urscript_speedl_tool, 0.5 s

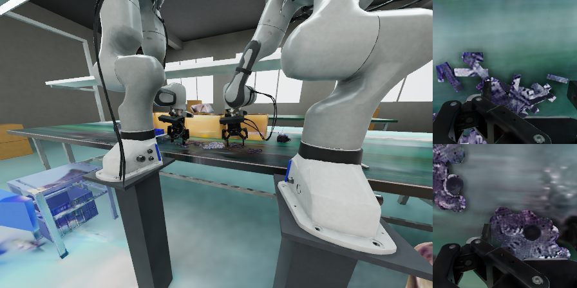R 115 220 740, 11 99 -4, -94 12 30, 88. L -241 219 786, -11 99 5, -90 -12 41, 86. Camera 225, 0 27 96, 100 0 0

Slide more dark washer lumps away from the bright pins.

speedl(in_tool([-0.002, -0.083, 0.010, -0.01, 0.00, 0.00]), a=5) # right
rq_move(0) # right
speedl(in_tool([-0.067, -0.076, -0.043, 0.00, 0.02, -0.13]), a=5) # left
rq_move(2) # left
